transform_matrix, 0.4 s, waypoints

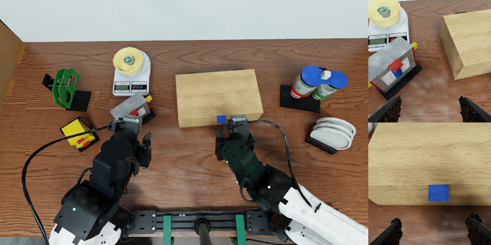R 272 -79 163, 83 15 -53, 15 -99 -5, 50. L 240 173 240, 81 -12 -57, -15 -99 0, 47. Camera 64 34 799, 35 3 -94, 1 -100 -3
right matrix: 0.533 0.147 0.833 0.272 0.034 -0.988 0.152 -0.079 0.845 -0.053 -0.532 0.163; gripper: 0.050
left matrix: 0.566 -0.153 0.810 0.240 -0.089 -0.988 -0.124 0.173 0.820 -0.002 -0.573 0.240; gripper: 0.047

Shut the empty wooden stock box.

right matrix: 0.512 0.128 0.849 0.273 0.016 -0.990 0.139 -0.080 0.859 -0.058 -0.509 0.175; gripper: 0.051
left matrix: 0.567 -0.152 0.810 0.240 -0.088 -0.988 -0.124 0.173 0.819 -0.001 -0.573 0.240
